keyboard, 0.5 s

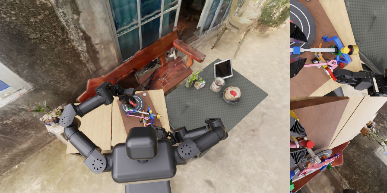R 4 1200 370, -85 18 49, 21 -73 65, 21. L -110 1045 508, 50 86 -12, -25 1 -97, 30. Camera 1300, -2 87 49, 100 2 0

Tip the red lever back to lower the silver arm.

R> d3 f4 s2 i10 q2 l5 x1
